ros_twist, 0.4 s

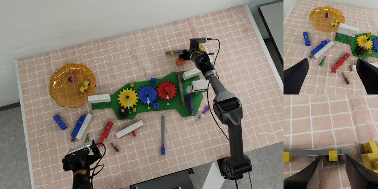R 625 -306 20, 56 -8 -83, -14 -99 0, 40. L 255 313 251, 71 -2 -70, 7 -99 11, 89. Camera 167 97 1180, 25 -7 -97, -27 -96 0

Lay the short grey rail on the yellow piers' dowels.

right_twist: {linear: {x: 0.000, y: -0.001, z: 0.000}, angular: {x: 0.00, y: 0.00, z: 0.00}}
right_gripper: {position: 0.041}
left_twist: {linear: {x: 0.000, y: 0.000, z: 0.000}, angular: {x: 0.00, y: 0.00, z: 0.00}}
left_gripper: {position: 0.090}
